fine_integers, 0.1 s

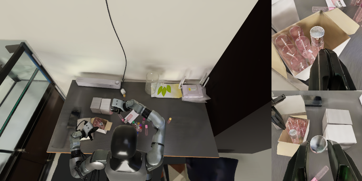R 319 131 228, 7 82 -57, 100 -3 9, 22. L 225 247 90, 58 -62 -52, -74 -67 -2, 0. Camera -114 -42 1103, 56 3 -83, 7 -100 1
31918,13098,22777,-16521,-16851,-9510,2206,22453,24656,9023,22349,-10137,12666,0

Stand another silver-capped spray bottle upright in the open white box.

32111,16579,22586,-18419,-15212,-9817,1138,22155,24790,8541,22533,-9906,12359,0
